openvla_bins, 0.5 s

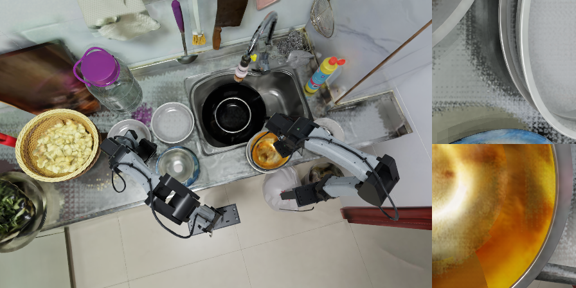R 275 14 987, 12 19 97, 84 -55 1, 26. L -255 13 1014, 25 -26 93, 62 -70 -36, 15. Camera 1085, 0 -23 -97

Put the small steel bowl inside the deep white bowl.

80 134 124 123 123 145 67 125 139 120 116 108 159 38
